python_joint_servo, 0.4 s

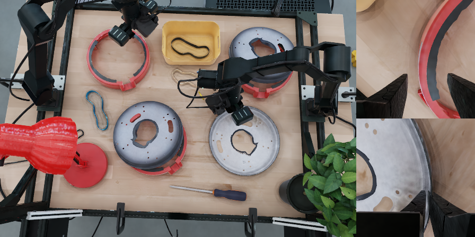R joints -5 112 66 -53 -15 -34, -14 -168 22, -27 -13 -96, 85 44 -30, 3. L joints 41 117 86 -59 1 78, 246 173 71, 0 0 -100, -79 61 0, 40. Camera -273 17 1012, 22 0 -98, 3 -100 1
right.servo_j([-0.096, 1.960, 1.156, -0.931, -0.262, -0.601])
right.gripper.move(0.003)
left.servo_j([0.707, 2.044, 1.510, -1.037, 0.012, 1.354])
left.gripper.move(0.040)

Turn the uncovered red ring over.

right.servo_j([-0.099, 1.956, 1.153, -0.935, -0.262, -0.604])
right.gripper.move(0.020)
left.servo_j([0.700, 2.090, 1.422, -0.897, 0.018, 1.382])
